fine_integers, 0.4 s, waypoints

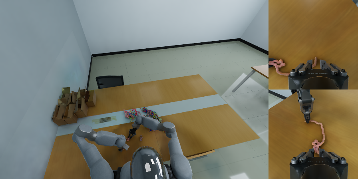R 387 106 11, -43 48 -77, 75 67 0, 15. L 275 178 12, 0 0 -100, -82 57 0, 23. Camera -44 44 1339, 68 -2 -74, -5 -100 -2
38720,10626,1142,-10110,-22635,-3705,1540,27549,17787,1233,-14546,27835,19,2276

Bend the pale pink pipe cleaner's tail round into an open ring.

38726,10615,1139,-10115,-22627,-3706,0,27500,17818,1238,-14594,27846,-17,2013
